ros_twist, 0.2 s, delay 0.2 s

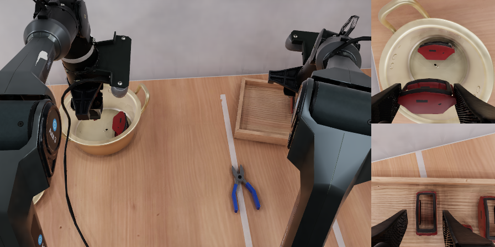R 436 -298 63, 42 -8 -90, -22 -98 -2, 45. L 400 125 106, 13 -4 -99, -99 1 -13, 62. Camera -133 -22 713, 61 -3 -79, -5 -100 0

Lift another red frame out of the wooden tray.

right_twist: {linear: {x: 0.000, y: 0.000, z: 0.000}, angular: {x: 0.00, y: 0.00, z: 0.00}}
right_gripper: {position: 0.044}
left_twist: {linear: {x: 0.003, y: -0.012, z: -0.122}, angular: {x: 0.00, y: 0.31, z: -0.05}}
left_gripper: {position: 0.055}
